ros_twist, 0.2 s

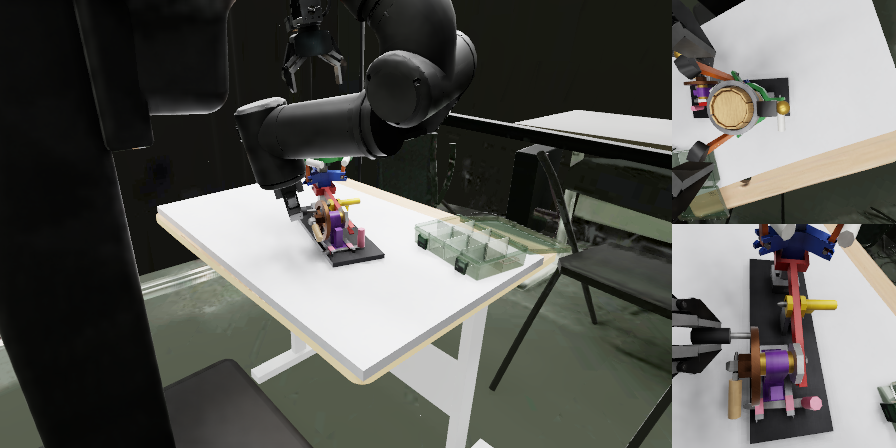R 170 -18 85, 37 26 -89, -32 -87 -39, 17. L 318 89 299, 10 -9 -99, 92 -37 13, 98. Camera -279 -695 402, 59 71 -40, 77 -64 0

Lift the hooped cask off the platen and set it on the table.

right_twist: {linear: {x: 0.000, y: 0.000, z: 0.000}, angular: {x: 0.00, y: 0.00, z: 0.00}}
right_gripper: {position: 0.000}
left_twist: {linear: {x: 0.004, y: -0.007, z: -0.026}, angular: {x: 0.19, y: 0.17, z: 0.01}}
left_gripper: {position: 0.099}
